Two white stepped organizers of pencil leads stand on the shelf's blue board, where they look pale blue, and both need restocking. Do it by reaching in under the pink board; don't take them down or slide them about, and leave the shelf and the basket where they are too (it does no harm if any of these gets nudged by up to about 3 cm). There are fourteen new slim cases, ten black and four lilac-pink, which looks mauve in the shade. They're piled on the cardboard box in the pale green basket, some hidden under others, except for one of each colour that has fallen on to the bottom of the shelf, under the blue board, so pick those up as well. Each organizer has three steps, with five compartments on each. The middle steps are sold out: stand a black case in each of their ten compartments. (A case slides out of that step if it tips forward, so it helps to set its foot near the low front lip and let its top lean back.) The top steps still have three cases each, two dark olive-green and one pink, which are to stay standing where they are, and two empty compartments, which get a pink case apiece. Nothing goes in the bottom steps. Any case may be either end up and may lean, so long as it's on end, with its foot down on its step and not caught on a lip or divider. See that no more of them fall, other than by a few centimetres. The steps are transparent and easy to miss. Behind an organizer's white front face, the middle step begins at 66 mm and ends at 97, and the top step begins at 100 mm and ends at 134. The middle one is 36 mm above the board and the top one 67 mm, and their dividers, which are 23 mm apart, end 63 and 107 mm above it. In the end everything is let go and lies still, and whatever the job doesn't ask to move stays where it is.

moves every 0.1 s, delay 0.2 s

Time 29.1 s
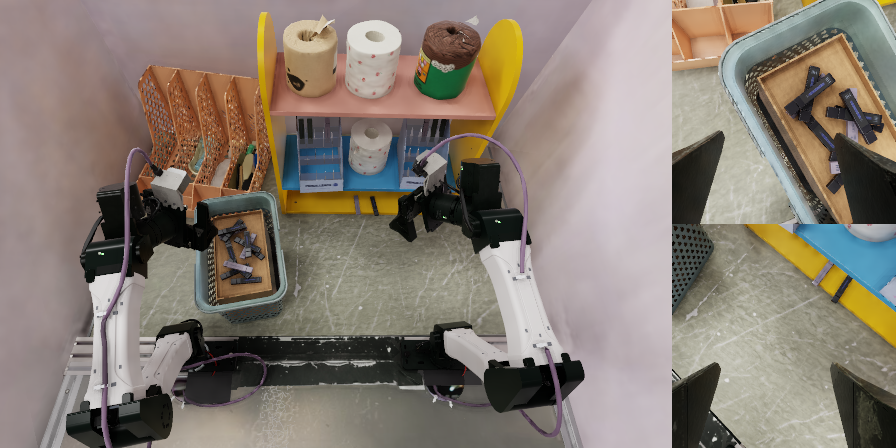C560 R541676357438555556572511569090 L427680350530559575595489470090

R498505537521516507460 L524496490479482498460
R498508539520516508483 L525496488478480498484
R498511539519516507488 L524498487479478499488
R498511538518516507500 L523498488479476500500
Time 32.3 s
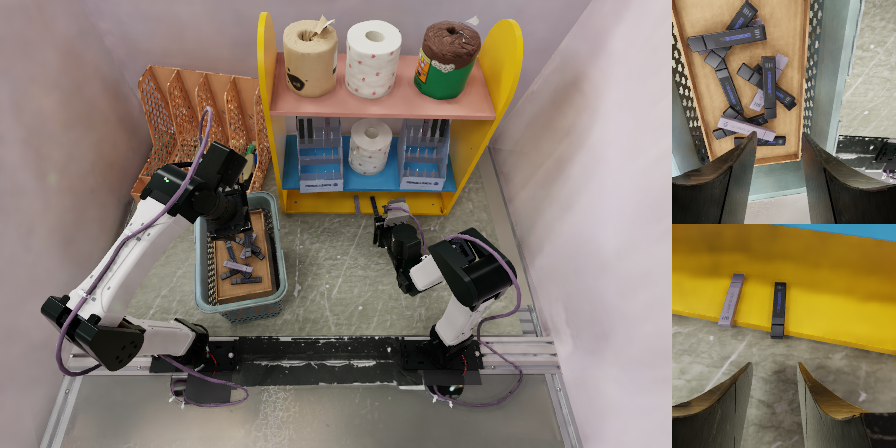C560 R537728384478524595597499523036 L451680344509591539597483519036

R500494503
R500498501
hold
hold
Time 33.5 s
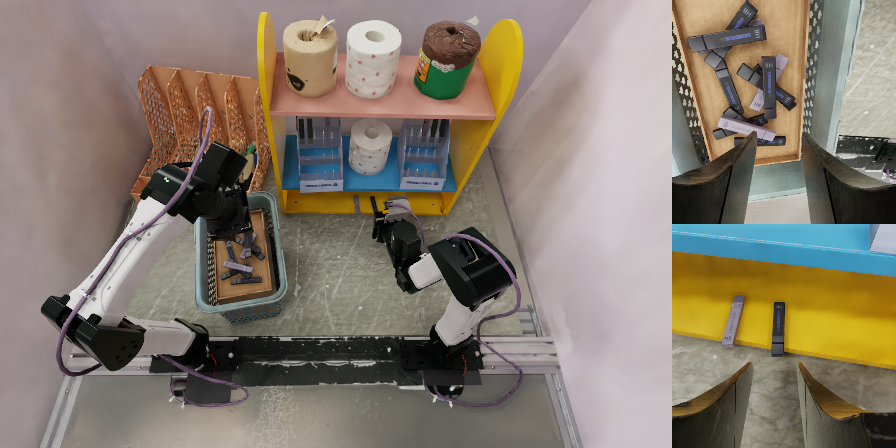C560 R536725387480519596598501520036 L451680344509592539597483519036

R498508518499501500500
R500507514
R500509515499501500500
R501509514499501500500
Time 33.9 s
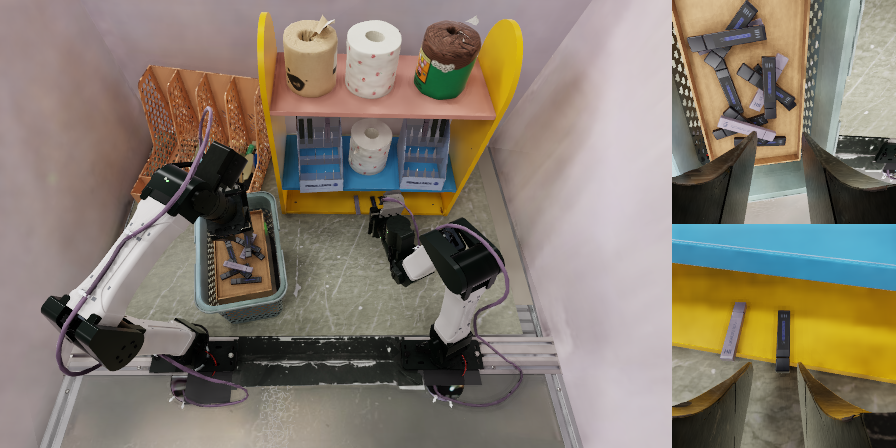C560 R534727392480521596598500520036 L451680344509592539597483519036

R502504509
R503503507500501500500
R504504505499501500500
R503506506
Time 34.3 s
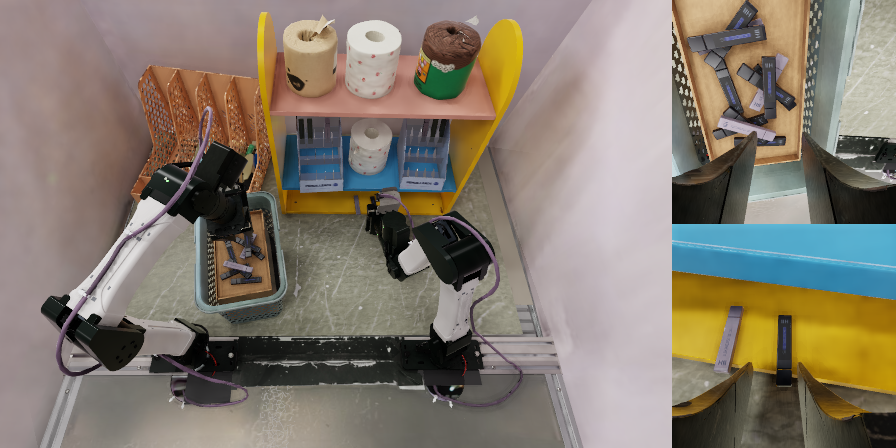C560 R533731396481522596598500520036 L451680344509592539597483519036

R504507506
R504508505498501499500
R505507504
R504503503
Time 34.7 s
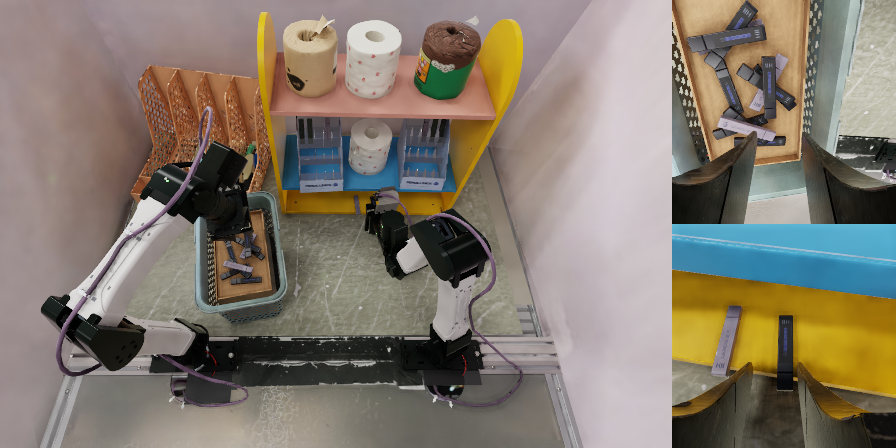C560 R532733397481524595598499520036 L451680344509591539597483519036

R505504501
R506503501
R506503501
R506503501
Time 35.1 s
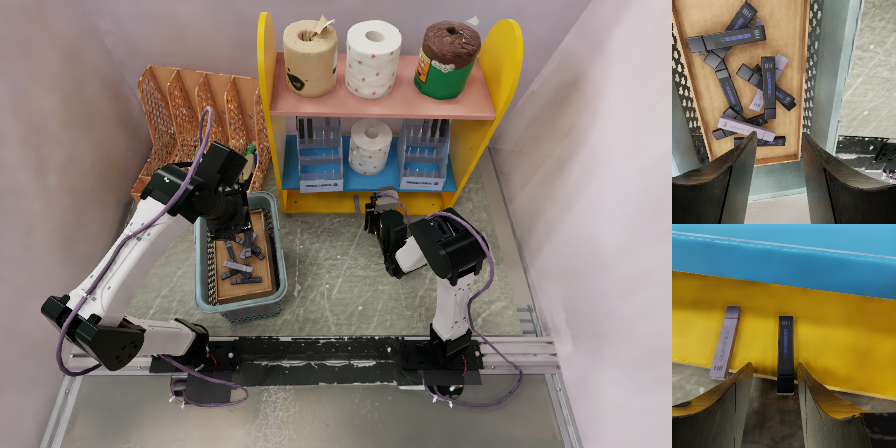C560 R532733397481523595598499519036 L451680344509591540597483519036

R506503501
R504503500
R502503499
R500503499
R500503499
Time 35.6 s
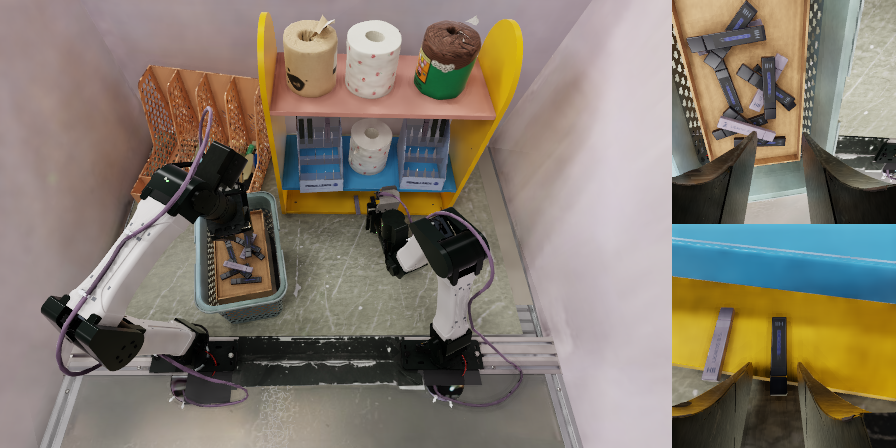C560 R533733398482523596598500518036 L451680344509591540597483519036

R500503499
R500503499
R500503499
R500503499
R500503499
R500503498
R500503498
R500503499499500500471
R500502498499500500471
R501502499499500499480
R501503498499500499495
